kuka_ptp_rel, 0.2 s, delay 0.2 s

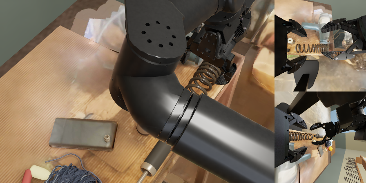R joints -52 -86 62 -115 -56 3 61, 352 -186 145, -5 86 -50, 100 4 -2, 83. L joints -111 8 -97 -106 116 67 26, 337 -110 105, 21 -25 -95, -98 -4 -21, 85. Camera 83 561 885, 35 -53 -78, -84 -55 0

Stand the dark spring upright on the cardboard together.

R: PTP_REL {A1 0.11, A2 -0.43, A3 0.10, A4 0.16, A5 -0.07, A6 -0.54, A7 0.27}
R: GRIP(84.0)
L: PTP_REL {A1 0.04, A2 -0.55, A3 -0.10, A4 0.34, A5 0.34, A6 -0.19, A7 0.35}
L: GRIP(85.6)
